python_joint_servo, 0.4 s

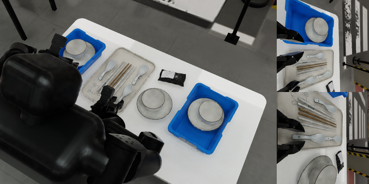R joints -34 -12 90 -81 -71 -8 -68, 416 45 27, 77 1 -64, 0 -100 -2, 29. L joints 9 41 9 -132 85 68 50, 412 281 192, 64 -4 -77, -6 -100 0, 29. Camera -151 -386 1285, 45 25 -86, 49 -87 0
right.servo_j([-0.594, -0.218, 1.578, -1.413, -1.246, -0.144, -1.179])
right.gripper.move(0.029)
left.servo_j([0.154, 0.709, 0.152, -2.307, 1.478, 1.181, 0.864])
left.gripper.move(0.029)

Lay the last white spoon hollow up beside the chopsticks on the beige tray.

right.servo_j([-0.673, -0.358, 1.557, -1.708, -1.332, -0.023, -1.295])
right.gripper.move(0.030)
left.gripper.move(0.030)
